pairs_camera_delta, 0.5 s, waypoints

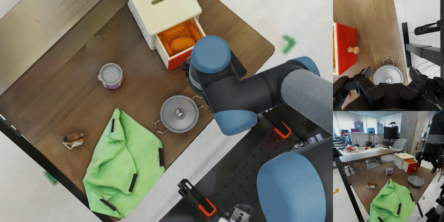R 87 -41 1387, 0 25 97, 57 80 -20, 85. Camera 1438, 0 -24 -97

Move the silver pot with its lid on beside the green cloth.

position x=+0 y=-3 z=-3 rotation rx=+0.4 ry=-0.2 rz=+0.0 grip=-1
